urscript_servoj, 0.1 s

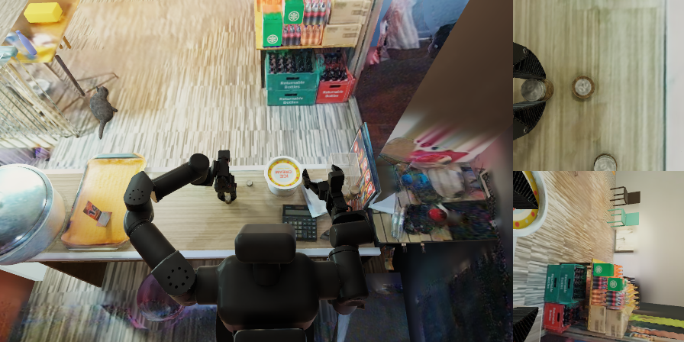R joints 2 -8 -13 -159 -20 78 2, 474 -236 207, 95 13 -28, 13 -99 0, 105. L joints -91 42 -101 -92 166 37 74, 437 144 36, 0 0 -100, 0 -100 0, 26. Camera -173 21 1274, 51 -1 -86, -4 -100 -2
servoj([0.0366, -0.1359, -0.2230, -2.7731, -0.3484, 1.3665, 0.0327]) # right
rq_move(0) # right
servoj([-1.5895, 0.7303, -1.7547, -1.6121, 2.9000, 0.6525, 1.2940]) # left
rq_move(192) # left

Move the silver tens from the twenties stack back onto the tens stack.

servoj([-1.5943, 0.7210, -1.7537, -1.6034, 2.9085, 0.6541, 1.2984]) # left
rq_move(222) # left
